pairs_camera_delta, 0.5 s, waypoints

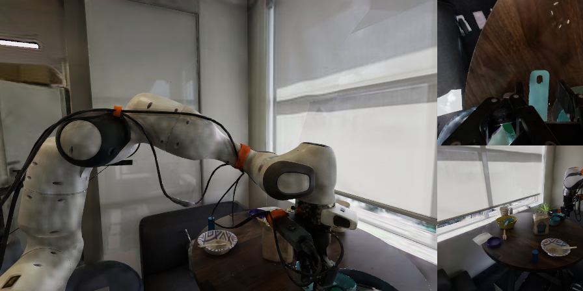R 228 341 524, 1 100 8, -22 -8 97, 42. Camera 460, -1 -100 -8

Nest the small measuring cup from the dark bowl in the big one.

position x=+1 y=+5 z=+1 rotation rx=+0.1 ry=+1.2 rz=-0.2 grip=-42
